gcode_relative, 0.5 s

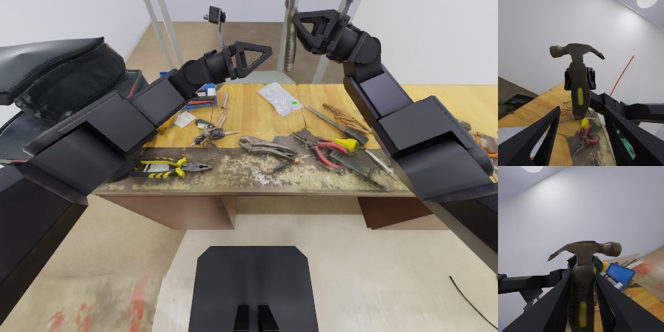R 678 -81 259, 17 94 30, 88 -1 -48, 34. L 647 -16 211, 12 -97 22, -89 -1 46, 66. Base. Camera 220 25 418, 50 -1 -87, 0 -100 0

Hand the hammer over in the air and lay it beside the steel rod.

T1 G91 G1 X-0.6 Y0.3 Z0.8 A0.2 B0.0 C0.0 S0.0
T2 G91 G1 X1.5 Y-43.8 Z-2.9 A-0.9 B1.3 C-0.3 S62.2
